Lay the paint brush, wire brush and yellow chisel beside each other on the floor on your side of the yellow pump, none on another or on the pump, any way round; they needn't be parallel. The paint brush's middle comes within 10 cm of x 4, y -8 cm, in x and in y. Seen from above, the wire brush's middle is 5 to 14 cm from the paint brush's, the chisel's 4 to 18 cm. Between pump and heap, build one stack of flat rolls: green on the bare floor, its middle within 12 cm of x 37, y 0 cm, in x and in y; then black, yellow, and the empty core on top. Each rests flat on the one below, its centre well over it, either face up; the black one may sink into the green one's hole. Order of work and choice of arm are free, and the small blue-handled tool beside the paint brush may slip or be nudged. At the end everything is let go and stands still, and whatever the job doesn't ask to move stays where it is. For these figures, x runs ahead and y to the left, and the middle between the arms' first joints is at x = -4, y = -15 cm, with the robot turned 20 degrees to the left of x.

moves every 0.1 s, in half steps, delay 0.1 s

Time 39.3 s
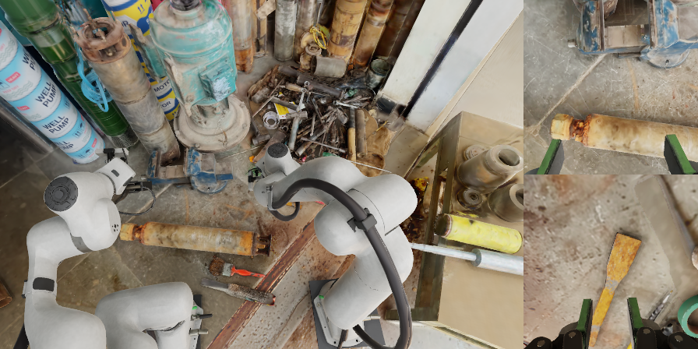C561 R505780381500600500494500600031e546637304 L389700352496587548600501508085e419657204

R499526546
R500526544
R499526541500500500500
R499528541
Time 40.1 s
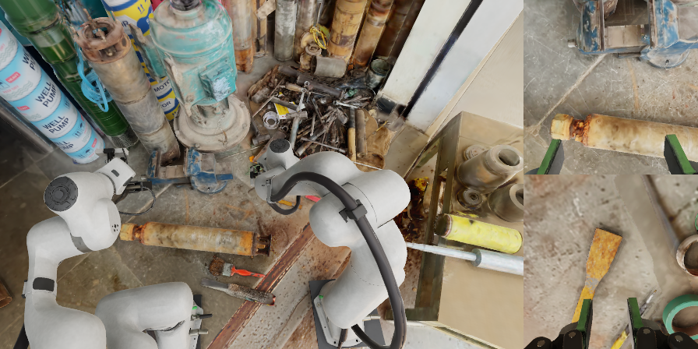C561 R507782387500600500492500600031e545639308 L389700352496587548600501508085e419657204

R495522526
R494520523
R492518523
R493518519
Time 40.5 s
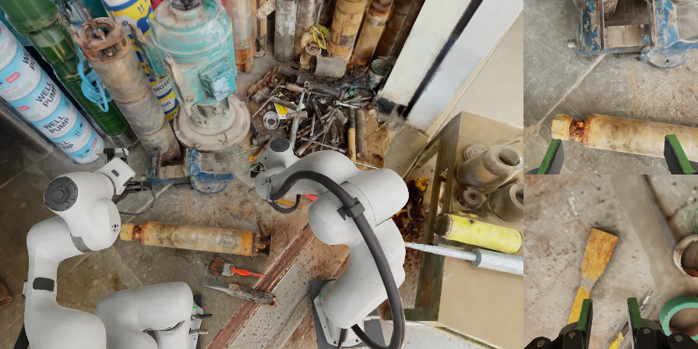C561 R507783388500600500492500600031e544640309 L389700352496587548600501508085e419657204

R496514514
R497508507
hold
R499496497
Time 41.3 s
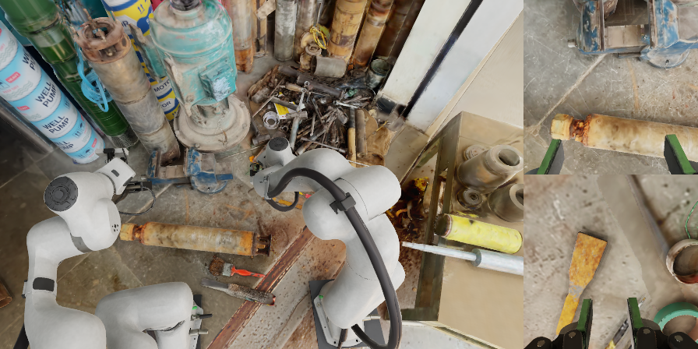C561 R506786391500600500492500600031e542642312 L389700352496587548600501508085e419657204

R503494495
R503494495
R503494495
R503494495
R509494486500510500500
R514494475500520500500
R523494460500536500500
R531494448500546500500
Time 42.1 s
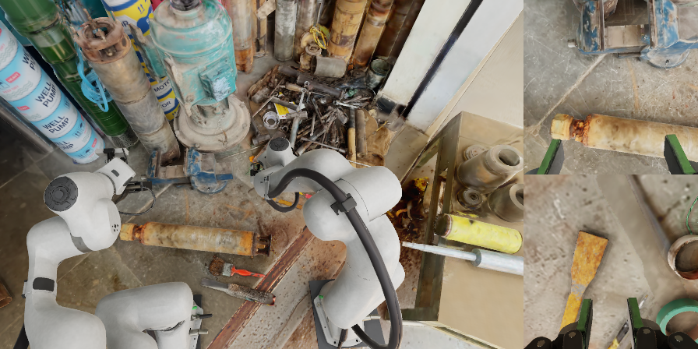C561 R507785389500600500500500600031e543641310 L389700352496587548600501508085e419657204

R533500443500552500500
R534504441500554500500
R524522454502542501500
R514534469502526501500
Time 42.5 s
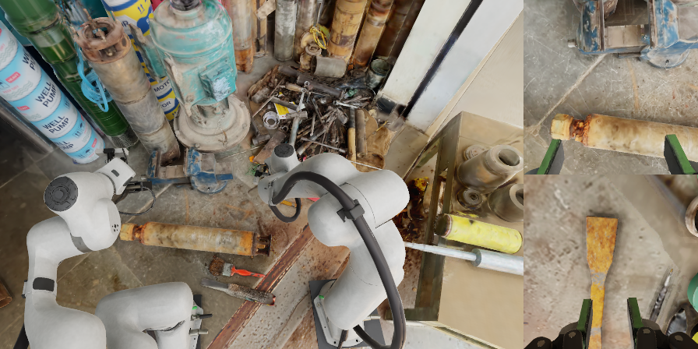C561 R512786382500600499524500597031e544639308 L389700352496587548600501508085e419657204

R507532481502514501500
R502536492500510500500
R498538499500506500500
R497540503
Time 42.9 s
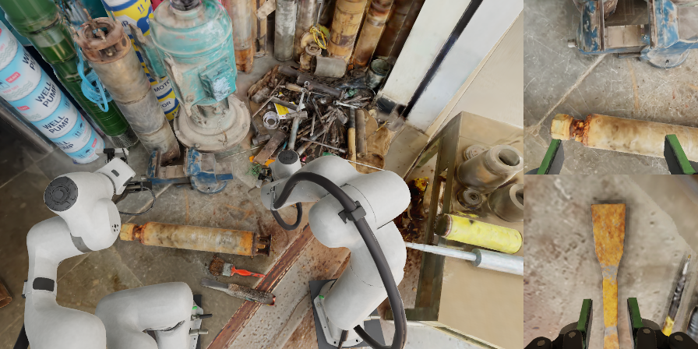C561 R514789379499600500529500596031e544639307 L389700352496587548600501508085e419657204

R497542503
R495544502
R496542500
R495536502
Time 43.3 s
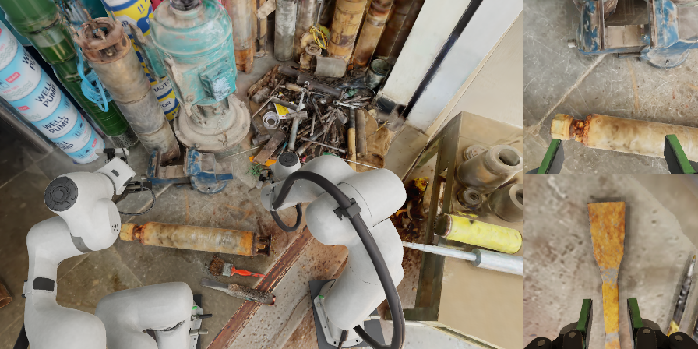C561 R514793379499600500530500595031e543640309 L389700352496587548600501508085e419657204

R495532502
R496528505
R496528505
R496526505
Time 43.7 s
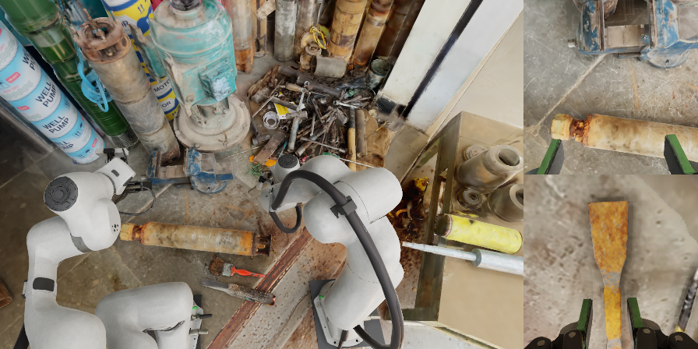C561 R514794378500600500531500595031e542641310 L389700352496587548600501508085e419657204

R495526506
R495524506
R495522506
R495520506
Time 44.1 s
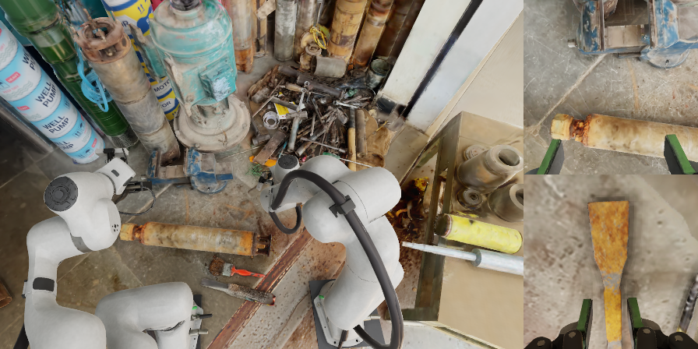C561 R514795378500600500531500595031e541641311 L389700352496587548600501508085e419657204

R495520506
R495518506
R497514507
R498508508
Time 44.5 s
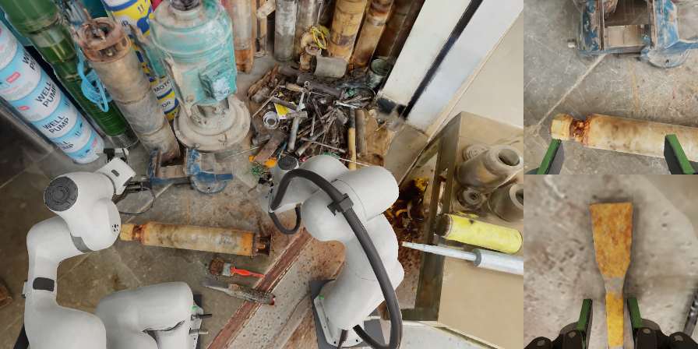C561 R513797378500600500530500595031e541642312 L389700352496587548600501508085e419657204

R499502506
R498498504
R498496499
R499496497
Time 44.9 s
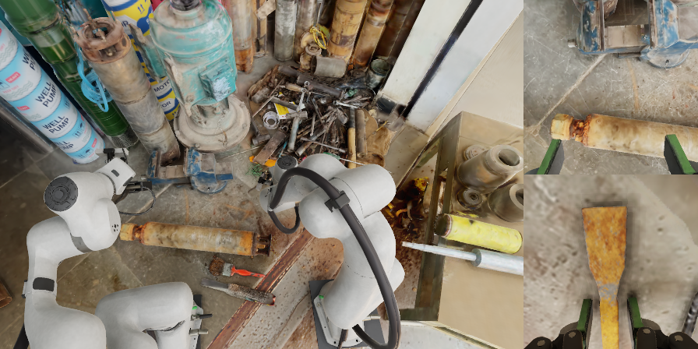C561 R513798379500600500530500595031e540643313 L389700352496587548600501508085e419657204

R500496496
R502496496
R502496496
R502496496
R502496496
R502496496
R502496496
R502496496500500500470
R502496496500500500470
R502496496500500500471
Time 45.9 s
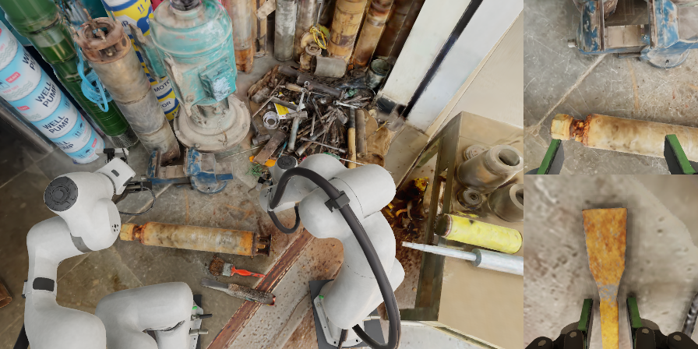C561 R513798379500600500530500595017e540643313 L389700352496587548600501508085e419657204

R502498496500500500484
R502498496500500500484
R501496498500500500484
R501496498
R501496498
R501496498
R501496498
R501464498
R501432498
R501390498
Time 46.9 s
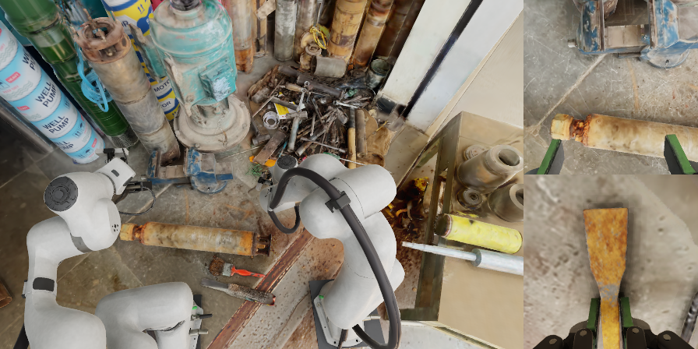C561 R513796379499600499530501595017e542641311 L389700352496587548600501508085e419657204

R501358498
R496346485
R490344469
R481384445
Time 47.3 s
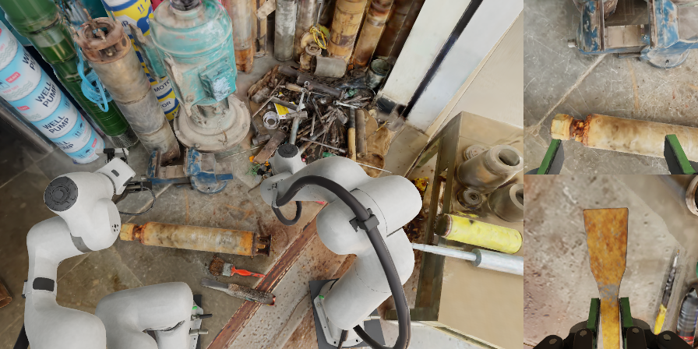C561 R512775378499600498529502596017e550635299 L389700352496587548600501508085e419657204

R474424428
R471460420
R465484418503500495490
R464492420503500495490
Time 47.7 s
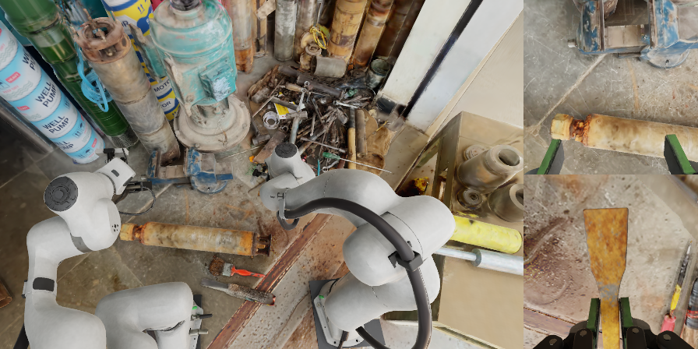C561 R507766366498600498529503596017e559631287 L389700352496587548600501508085e419657204

R463494423504500495490
R462492425506500496490
R460490424506500496490
R459488426508500497490
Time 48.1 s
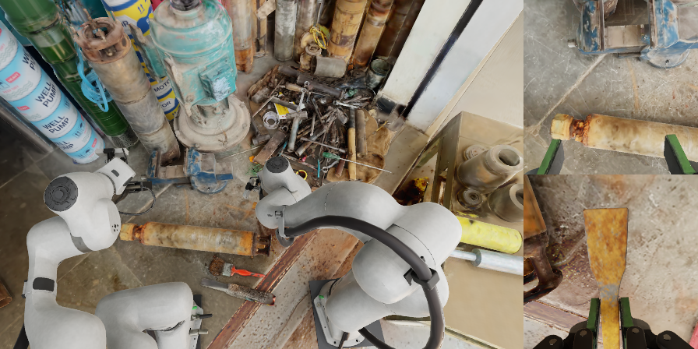C561 R501767352499600497529503596017e561630281 L389700352496587548600501508085e419657204

R457486425507500499490
R457486425507502499490
R455486426507502499490
R454488424506502501490
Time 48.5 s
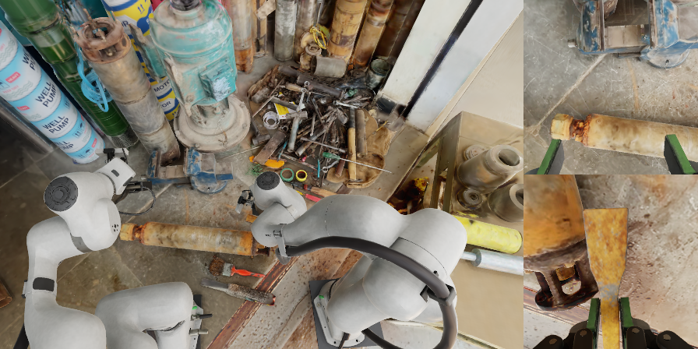C561 R496767341500600497528502596017e563630277 L389700352496587548600501508085e419657204

R450488422
R449488419
R447488418
R447486418
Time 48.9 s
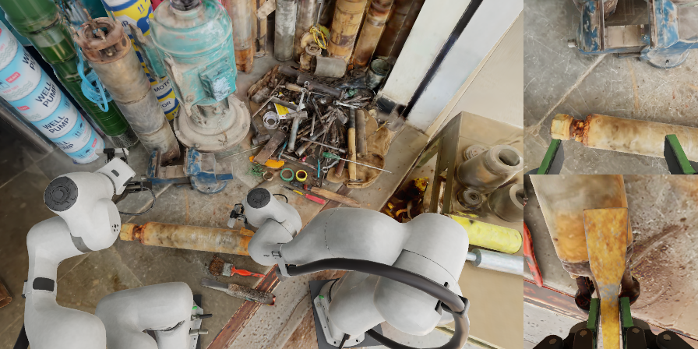C561 R490767327502600498527501596017e565630273 L389700352496587548600501508085e419657204

R447486418
R445486418503502503490
R445488418
R445488418
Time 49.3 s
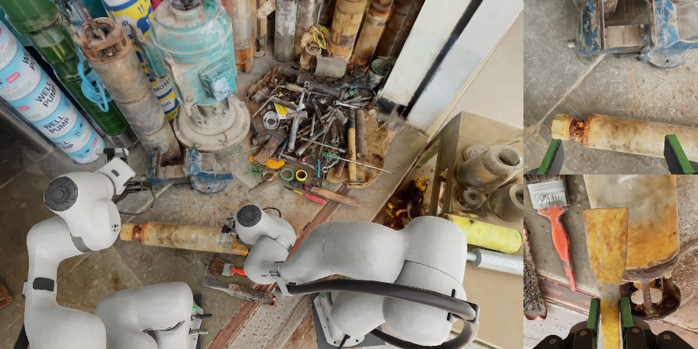C561 R484767315501600499527501596017e566630271 L389700352496587548600501508085e419657204

R444488415
R443488414503502503490
R440486415
R436486413
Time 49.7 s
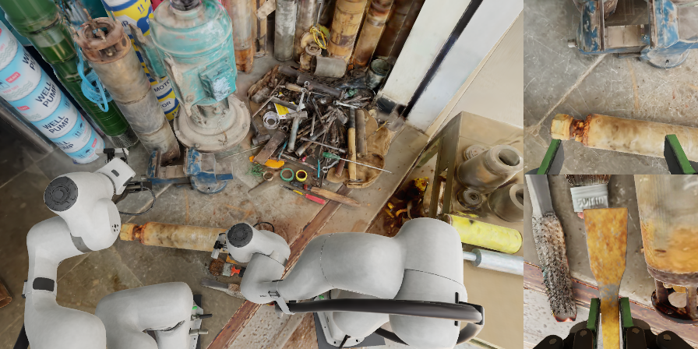C561 R478767301502600499526500597017e566630269 L389700352496587548600501508085e419657204

R432486414
R430490413
R428504412500502504490
R429520410
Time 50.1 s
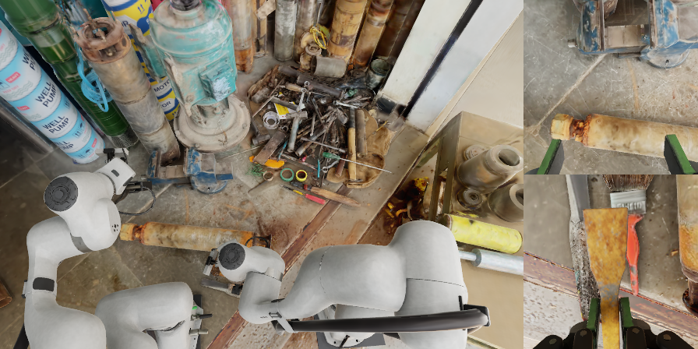C561 R473765289501600501526499597017e565630268 L389700352496587548600501508085e419657204

R427532409
R431558420
R433576430
R438588438496500500490
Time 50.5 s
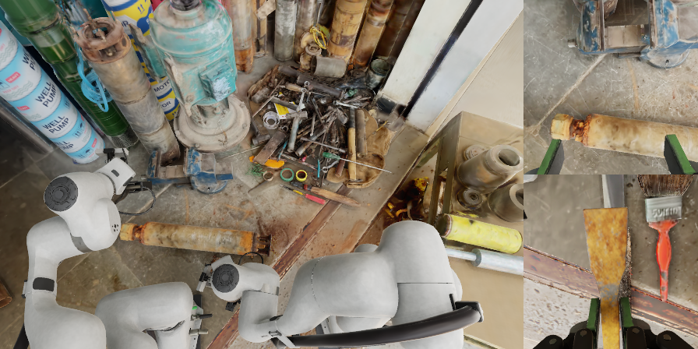C561 R469769279499600502526498597017e560631268 L389700352496587548600501508085e419657204

R443598452
R450598461
R453590467
R456578475494502499490
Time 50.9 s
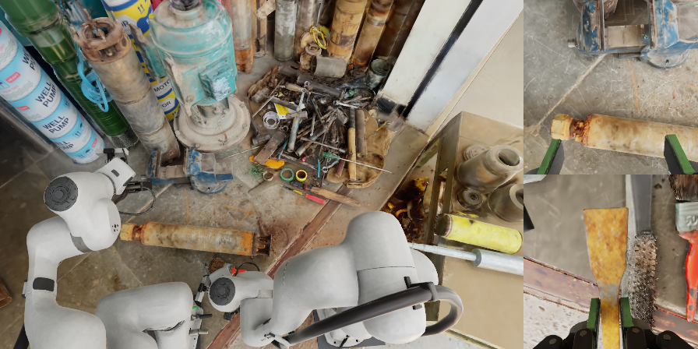C561 R467781273500600502525498597017e546632273 L389700352496587548600501508085e419657204

R457558483
R459548488
R461540489
R462538487
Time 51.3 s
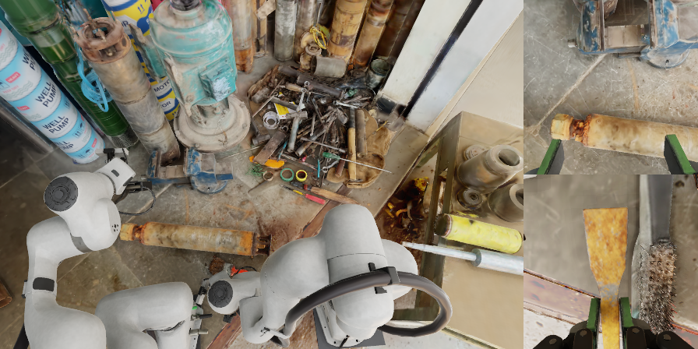C561 R466790272502600501525499597017e536635279 L389700352496587548600501508085e419657204

R465536486
R466534482
R466534482
R466534482
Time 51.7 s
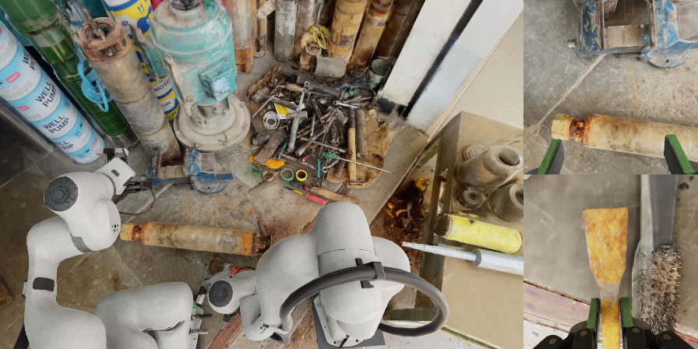C561 R465793272502600501525499597017e532636280 L389700352496587548600501508085e419657204

R467534485
R467530485
R469524486
R469520486
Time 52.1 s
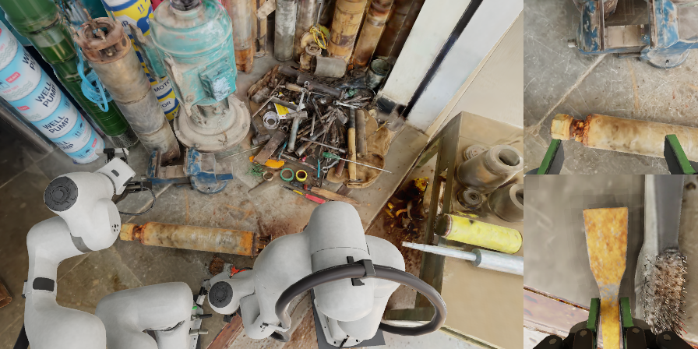C561 R465795272502600501526499597017e530637281 L389700352496587548600501508085e419657204

R469516486
R469514486
R469514486
R475516486498500504514
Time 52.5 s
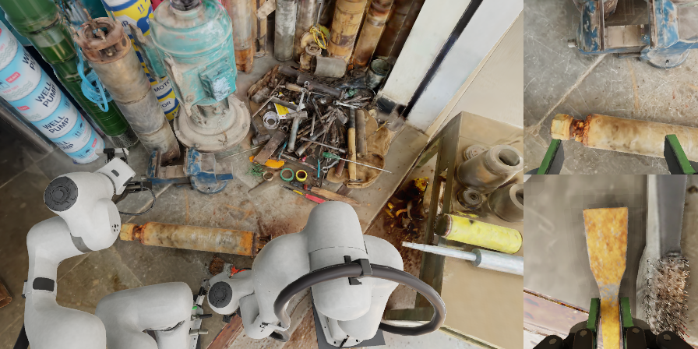C561 R463795272500600501526499597017e529638282 L389700352496587548600501508085e419657204

R483514490497500501514
R492510494498500499514
R498504499500500500507
hold
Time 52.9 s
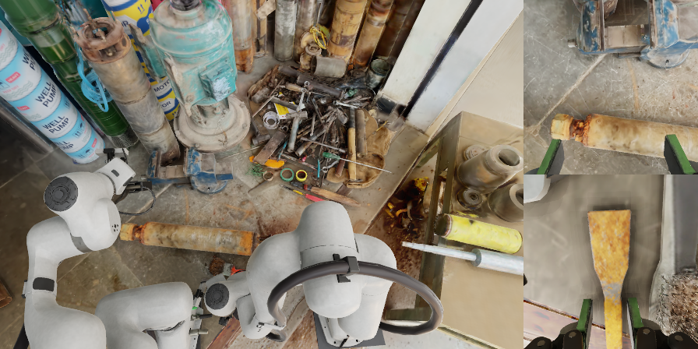C561 R461797270500600500526500597030e526640282 L389700352496587548600501508085e419657204

R505498503
R506496501
R506496501
R506496501
R506496501
R505496503
R505496503
R505496503
R504496502
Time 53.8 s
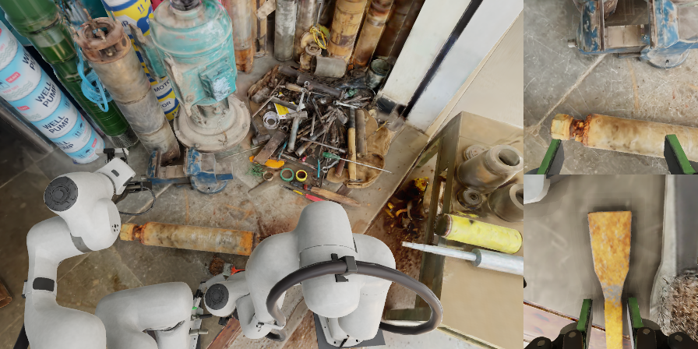C561 R461797270500600500526500597031e525640283 L389700352496587548600501508085e419657204

R504496502
R501494503
R501494503
R499494502
R501494503
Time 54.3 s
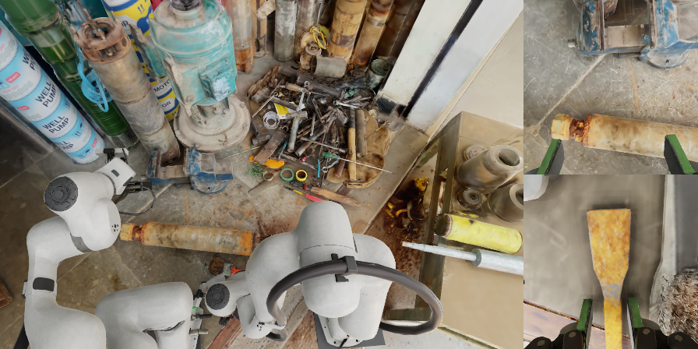C561 R461797270500600500526500597031e525640283 L389700352496587548600501508085e419657204

R502496501
hold
hold
hold
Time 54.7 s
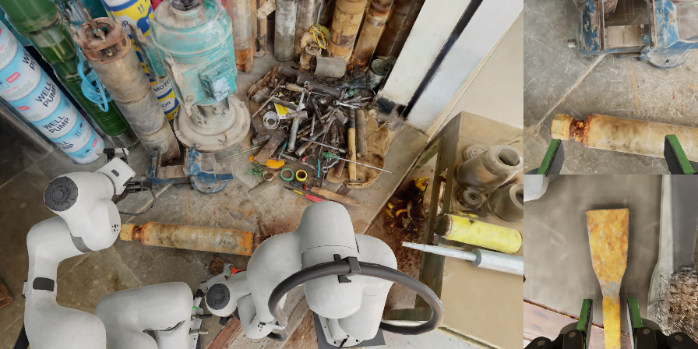C561 R461797270499600500526500597031e527639282 L389700352496587548600501508085e419657204

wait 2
R500468504
R501436507
R508396521499502497500
R515368535
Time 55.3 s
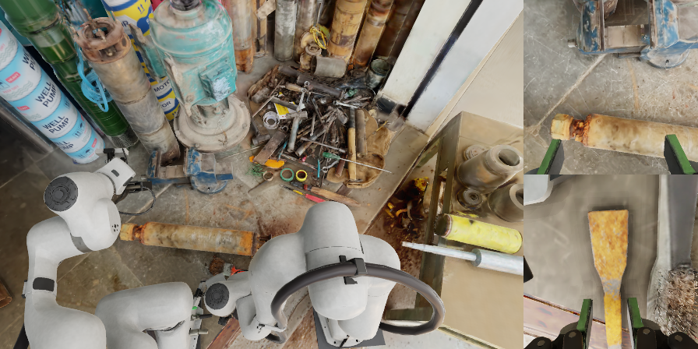C561 R460791270500600499527501596031e533637280 L389700352496587548600501508085e419657204

R528364564502504501512
R539370582502508501512
R546406592502510501511
R548440592500510500500
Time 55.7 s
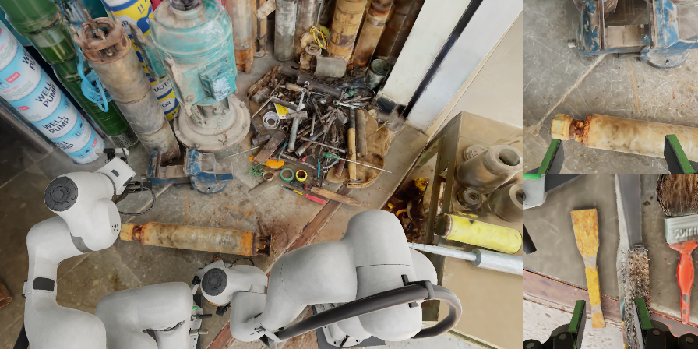C561 R463774279500600500531500595043e549631273 L389700352496587548600501508085e419657204

R542466590498512499500
R539486586496512498500
R536496585494512499500
R533500586494512499500
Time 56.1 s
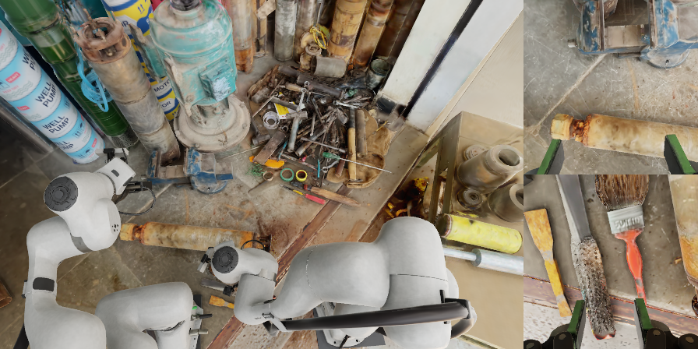C561 R469768293500600503538498593043e560630270 L389700352496587548600501508085e419657204

R534500588494512499500
R534498588496512500500
R534496588496512500500
R533496590498512499500
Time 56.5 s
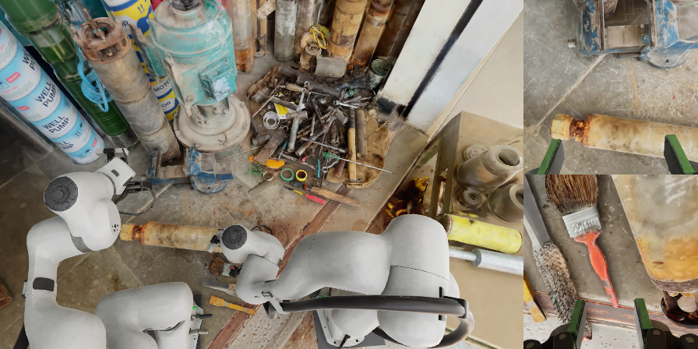C561 R475768306500600501546499589043e560630271 L389700352496587548600501508085e419657204

R534496593498512499500
R536496594498510499500
R535498596498510499500
R534498599499510497500
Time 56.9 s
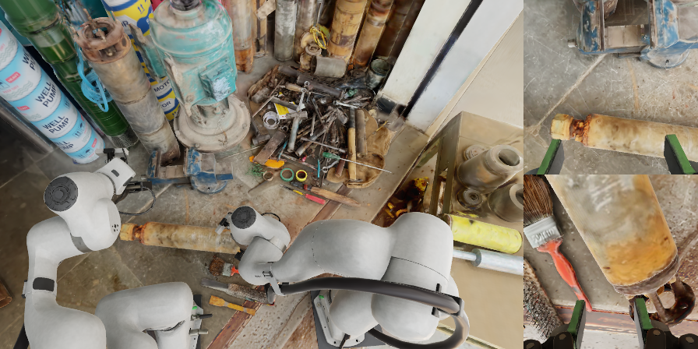C561 R480768319499600500553500585043e561630273 L389700352496587548600501508085e419657204

R531498600499510497500
R528500601499510497500
R526502602499510497500
R525508604497510497500
